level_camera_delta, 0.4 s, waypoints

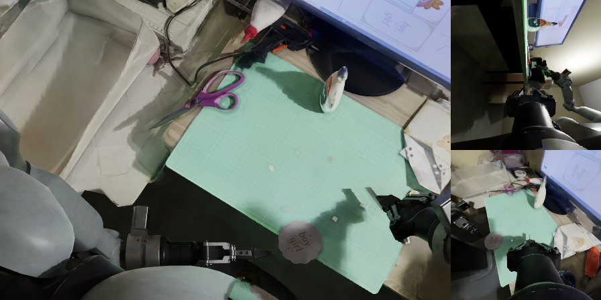R 271 958 154, -30 85 44, 83 1 56, 1. L 69 1010 63, 100 1 2, 1 -100 -1, 23. Camera 1016, 0 97 25, 100 0 0

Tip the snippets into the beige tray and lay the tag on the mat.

R501499501500500500499 L516501499500500500499
